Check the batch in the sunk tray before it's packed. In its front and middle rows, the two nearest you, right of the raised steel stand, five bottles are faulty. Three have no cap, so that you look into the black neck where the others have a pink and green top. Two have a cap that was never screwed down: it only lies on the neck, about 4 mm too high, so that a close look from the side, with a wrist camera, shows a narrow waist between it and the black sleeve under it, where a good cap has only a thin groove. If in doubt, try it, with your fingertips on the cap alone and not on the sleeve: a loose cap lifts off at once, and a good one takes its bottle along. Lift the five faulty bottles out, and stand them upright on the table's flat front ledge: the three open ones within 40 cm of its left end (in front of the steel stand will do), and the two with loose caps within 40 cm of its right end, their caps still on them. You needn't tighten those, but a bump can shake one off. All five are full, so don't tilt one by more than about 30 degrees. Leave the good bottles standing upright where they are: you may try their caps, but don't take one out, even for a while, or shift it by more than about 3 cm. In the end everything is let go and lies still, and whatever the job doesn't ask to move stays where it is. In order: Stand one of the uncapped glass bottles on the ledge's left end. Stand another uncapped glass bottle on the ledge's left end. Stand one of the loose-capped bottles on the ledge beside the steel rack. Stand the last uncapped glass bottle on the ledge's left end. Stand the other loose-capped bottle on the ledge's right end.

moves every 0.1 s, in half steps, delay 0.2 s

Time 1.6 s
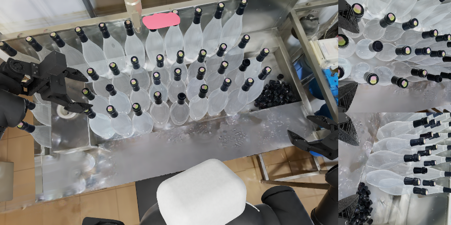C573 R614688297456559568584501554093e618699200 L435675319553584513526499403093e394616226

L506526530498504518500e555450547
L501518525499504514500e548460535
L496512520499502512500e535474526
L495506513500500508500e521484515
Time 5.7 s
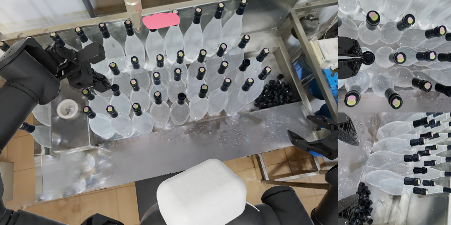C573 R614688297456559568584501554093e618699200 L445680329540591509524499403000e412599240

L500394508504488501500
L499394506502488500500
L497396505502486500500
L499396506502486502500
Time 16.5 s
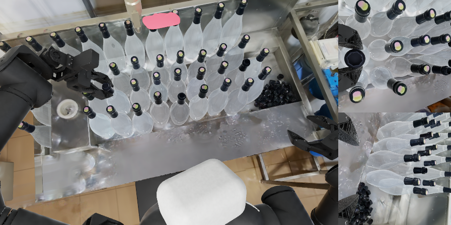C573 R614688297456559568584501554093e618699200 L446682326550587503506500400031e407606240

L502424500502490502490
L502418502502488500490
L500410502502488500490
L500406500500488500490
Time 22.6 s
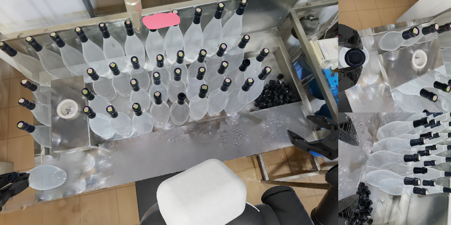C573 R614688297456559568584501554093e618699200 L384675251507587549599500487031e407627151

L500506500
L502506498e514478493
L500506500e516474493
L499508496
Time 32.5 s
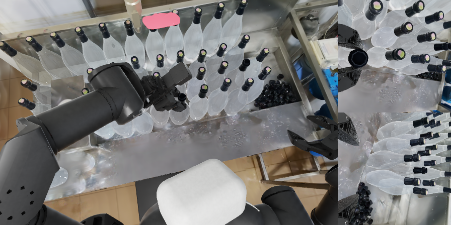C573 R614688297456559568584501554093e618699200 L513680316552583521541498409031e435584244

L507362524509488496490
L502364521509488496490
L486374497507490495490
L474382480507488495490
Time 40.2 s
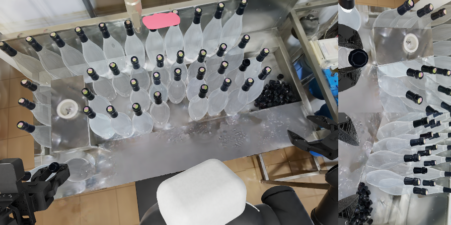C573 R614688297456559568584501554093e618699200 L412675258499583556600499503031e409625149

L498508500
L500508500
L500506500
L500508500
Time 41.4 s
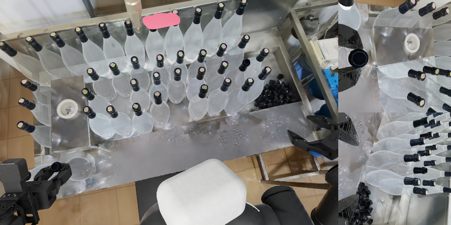C573 R614688297456559568584501554093e618699200 L412678258499582557600499503031e411625148

hold
hold
L500502498500500500530
L500502498500500500530
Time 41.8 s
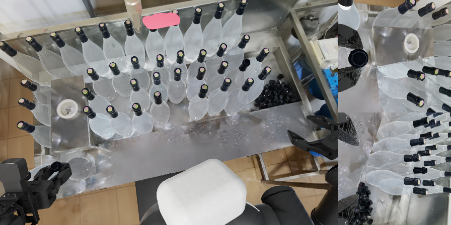C573 R614688297456559568584501554093e618699200 L412678258499583557600499503031e411625148

L500504498498500500527
L501508494496500499512
L501506494
L501504496
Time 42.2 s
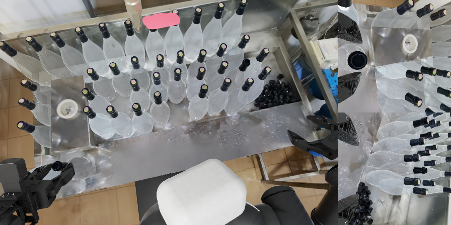C573 R614688297456559568584501554093e618699200 L412678259499582557600499504059e411625148

hold
hold
L500476490
L500452480
L496414471
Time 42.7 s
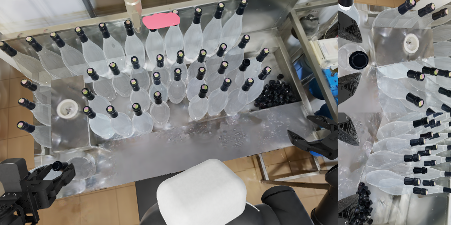C573 R614688297456559568584501554093e618699200 L413677257500583556600498503060e412624148

L496394462
L492400470
L495420476e533462491
L496458489e524474493
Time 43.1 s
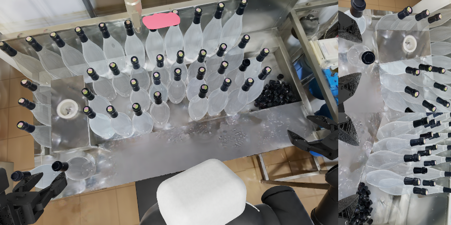C573 R614688297456559568584501554093e618699200 L412660250500583556600498503060e416619146

L493484496
hold
hold
hold
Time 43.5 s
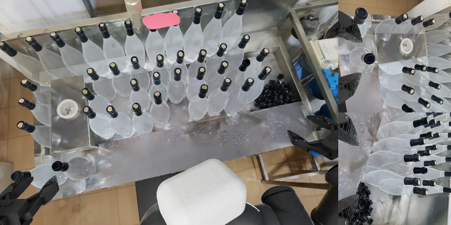C573 R614688297456559568584501554093e618699200 L412655249499583556600499504060e419615145

R498498502e503498503
R492494510501494496500e511494506
R481490520502486492500e525486516
R471486531502478490500e536478524
R461480539502472490500e544470532
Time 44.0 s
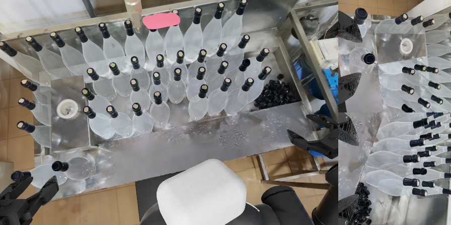C573 R612687299455560566582498558093e621697202 L412654249499583556600499504060e419615145

R450478542503468486500e553460540
R439476544503464484500e556450545
R427476544503460484500e558440552
R420476540503458484500e559428558
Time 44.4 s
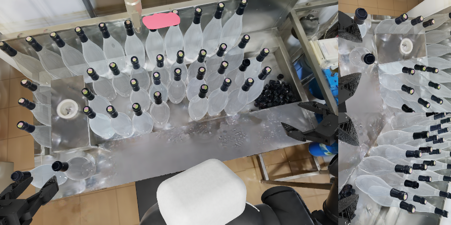C573 R602683307446563556566490574093e631689210 L412654249499583556600499504060e419615145

R411480534501456484500e556416563
R405484524497458485500e553406569
R401490515495460485500e544396573
R402494509493460486500e533388573
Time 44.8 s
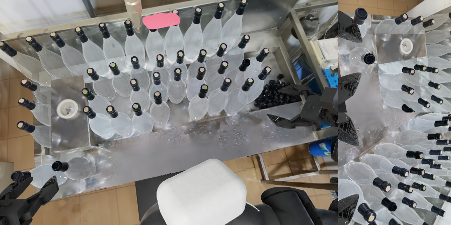C573 R584678314438568539539484590093e641673222 L412654249499583556600499504060e419615145

R404498500490464488500e524380571
R409502495488470489500e510376568
R414506492488476491500e497374563
R424510492486484491500e485372560
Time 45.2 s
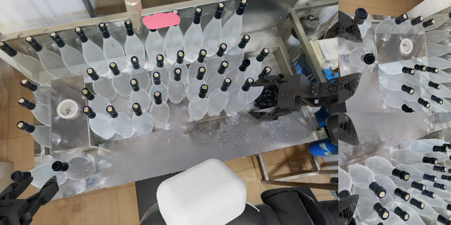C573 R563677314436575519513487598093e646649236 L412654249499583556600499504060e419615145

R432514491484490490500e471374557
R439514497484496490500e460376551
R454512506486504489500e452382543
R458512515490508490500e443390537
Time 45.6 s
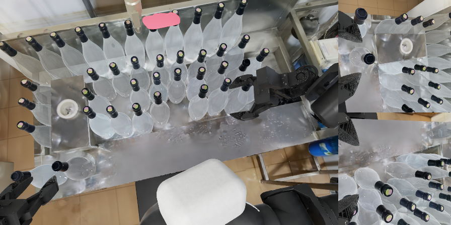C573 R549678312438579506505496600093e643628246 L412654249499583556600499504060e419615145

R467514521492514490500e438400530
R476514527494518490500e436410523
R481510533496518491500e435422519
R488508538498520489500e437432515
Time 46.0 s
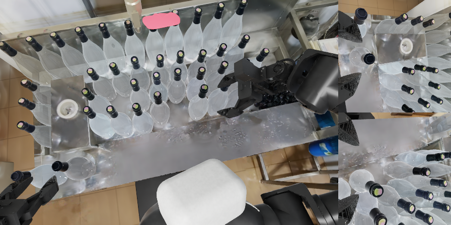C573 R539680316444583505513503599093e630605254 L412654249499583556600499504060e419615145

R493506540502520490500e443444510
R496504536504516493500e450454505
R500504531503514495500e458464503
R501502525503512495500e469476503
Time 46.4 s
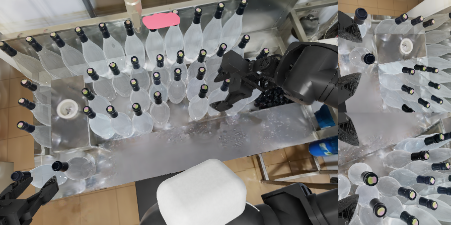C573 R536681323450585512526502597093e619593256 L412654249499583556600499504060e419615145

R503500515501506496500e481486502
R503500507e491494502
hold
hold
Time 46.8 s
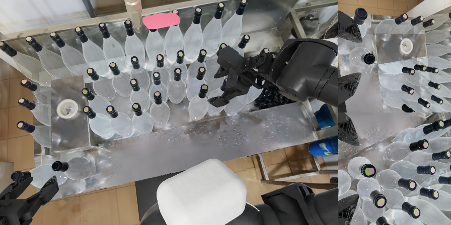C573 R536682326452586515531500595093e614589257 L412654249499583556600499504060e419615145

hold
hold
R496512501498500500467
R491522502498500500467
R489528502498500500472
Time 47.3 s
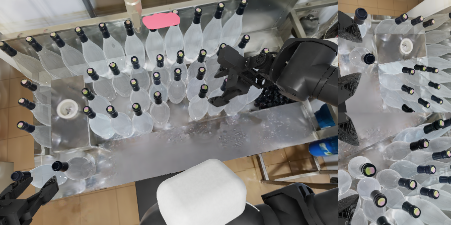C573 R536682326452587515531501595089e614589257 L412654249499583556600499504060e419615145

R487528501496500499486
R489528504
R491522504
R491522502498500500492
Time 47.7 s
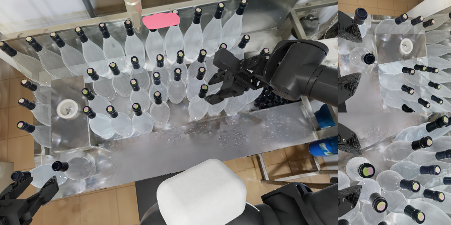C573 R535687326453587513531502595060e612590260 L412654249499583556600499504060e419615145

R489524502496500499492
R487528503496500499493
R487528503
R487528503498500500500
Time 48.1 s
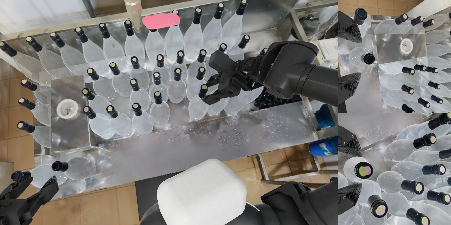C573 R533692327453588511531504595054e610591264 L412654249499583556600499504060e419615145

R491522502
R495510503498500500460
R498502502500500500460
R498498502500500500460
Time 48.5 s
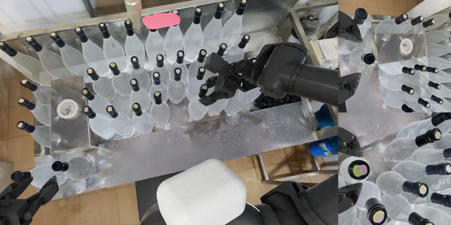C573 R531697327453588510531506595044e607592268 L412654249499583556600499504060e419615145

R498498500500500500469
R500498500500500500468
R500498500500500500468
R501494496504500501490
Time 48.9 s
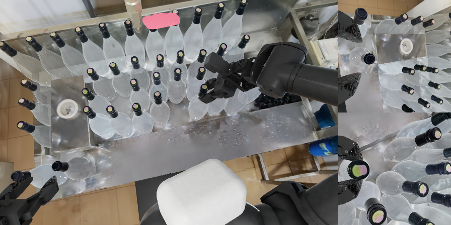C573 R531697327453588510531506595032e608593267 L412654249499583556600499504060e419615145

R502490492508500502490
R500484490510500502490
R500480492512500503490
R497472497508500502490
R495466505
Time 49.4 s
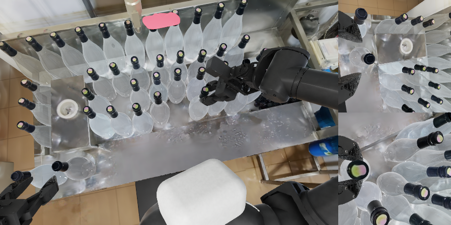C573 R532697324454588514532502595032e610592265 L412654249499583556600499504060e419615145

R490456510
R489450514505498505490
R489440512505498505490
R492432510505500503490
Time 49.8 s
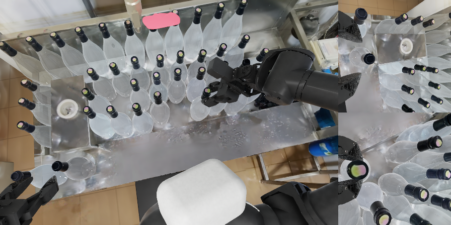C573 R533693323454588513531502595032e611590262 L412654249499583556600499504060e419615145

R492422509505500503490
R490416508507498504490
R503408497507500504490
R514404483505500503490
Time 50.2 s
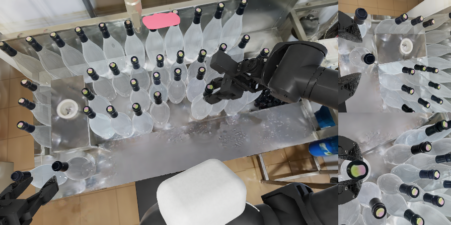C573 R533682323454588513531502595032e612587256 L412654249499583556600499504060e419615145

R523408468505500505490
R530418464505500505490
R535424461505500503490
R536424459505498503490
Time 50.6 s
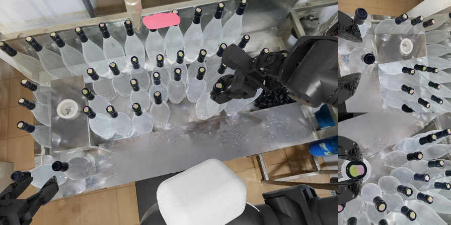C573 R539668316454588513532502595032e617585245 L412654249499583556600499504060e419615145

R534424456507498504490
R536424455505500503490
R528436463505500503490
R520448474507500504490
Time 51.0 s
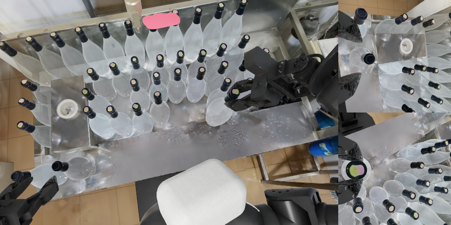C573 R547657306454588513531502595032e623586234 L412654249499583556600499504060e419615145

R514462485505500503490
R506470489
R500480498
R497484503
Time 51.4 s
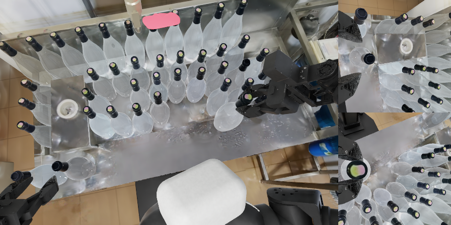C573 R552650300453587514532502595032e627588226 L412654249499583556600499504060e419615145

R497488505
R497488505
R497488505
R495488503
R495490503
R497492503
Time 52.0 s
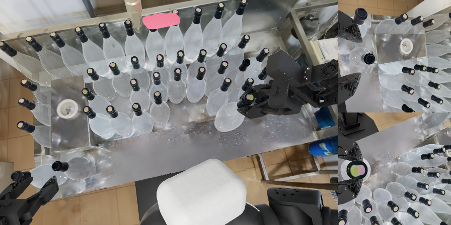C573 R552649300453587515532501595032e627588226 L412654249499583556600499504060e419615145

R499496504
R500496502
hold
hold
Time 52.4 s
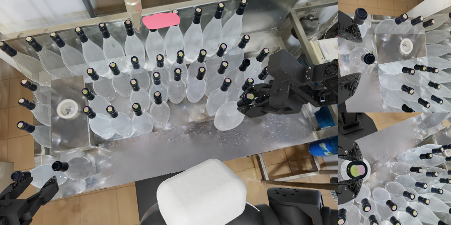C573 R552648300453587515532501595032e627588225 L412654249499583556600499504060e419615145

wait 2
R503502503e500500498
R518510512500508500490e501500494
R542520525500518498490e501500486
R566530535501526496490e501500478
R584536539501532496490e502502470
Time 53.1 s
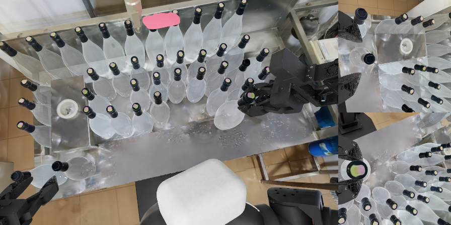C573 R554649302453586517534500594032e628588224 L412654249499583556600499504060e419615145

R600542538500538498490e504504464
R618546534500542498490e503506458
R630550524500546498490e504508454
R636552515500546500490e504510452
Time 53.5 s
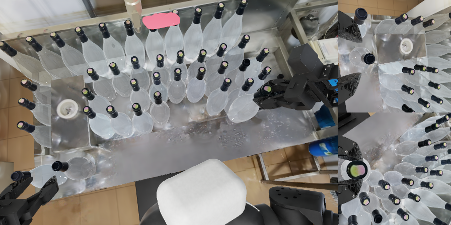C573 R571656310459587529555498583032e628589219 L412654249499583556600499504060e419615145

R635552503498546502490e504512452
R631552492498546502490e504514454
R623550482498542502490e502516453
R605546478500536502490e501516457
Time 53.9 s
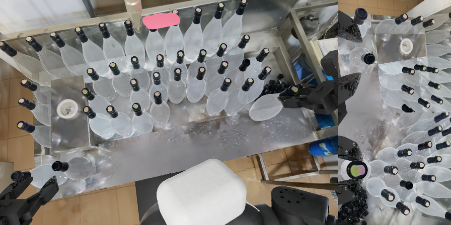C573 R600667313472587541581499558032e629591209 L412654249499583556600499504060e419615145

R585542475500532502490e502514464
R562534477500524502490e500512471
R534520483498514502490e499506484
R512508490e499502494
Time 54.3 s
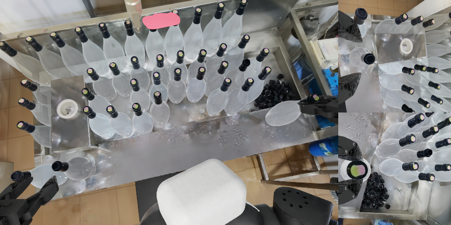C573 R618674309481586546592500539032e630594202 L412654249499583556600499504060e419615145

R503502497
R503502497
R503502497
R503502497
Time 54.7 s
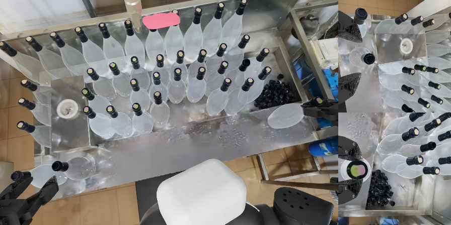C573 R620675308481587546593500537032e630595201 L412654249499583556600499504060e419615145

R503502497
R503502497
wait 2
R500504500
R500504500
R500506500
R498506502
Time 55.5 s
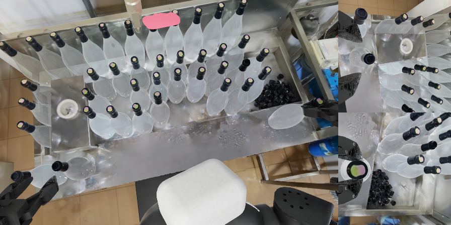C573 R620676308482587546593500537032e630595201 L412654249499583556600499504060e419615145

R498506502
R497504503
R498504502
R497504503
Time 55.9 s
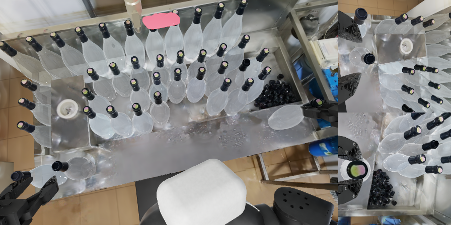C573 R620677307482587546593500537032e630595201 L412654249499583556600499504060e419615145

R498506502
R498506502
R498506502
R497504503
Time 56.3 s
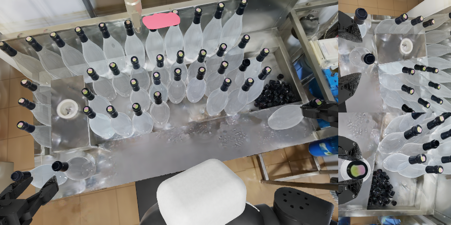C573 R620678307482587546593500537032e630595201 L412654249499583556600499504060e419615145

R497504503
R498506502
R498506502
R496504501
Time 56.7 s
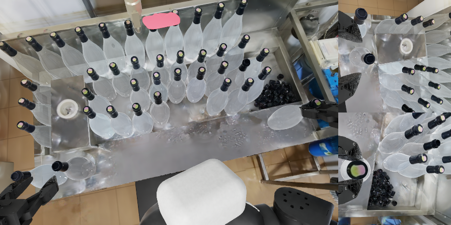C573 R620679308482587546593500537032e631596201 L412654249499583556600499504060e419615145

R497504503
R497506503
R498506502
R498508500
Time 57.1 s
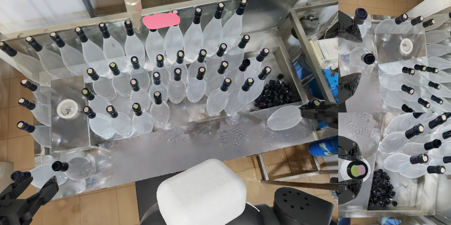C573 R620679308482587546593500537032e631596201 L412654249499583556600499504060e419615145

R500500500
hold
hold
hold
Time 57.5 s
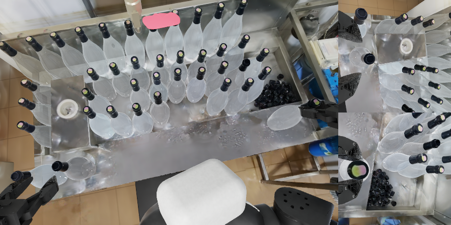C573 R620679308482587546593500537032e631596201 L412654249499583556600499504060e419615145

hold
R498500502500500500529
R498500502502500500529
R500502500500500500526
R500512490496500499512
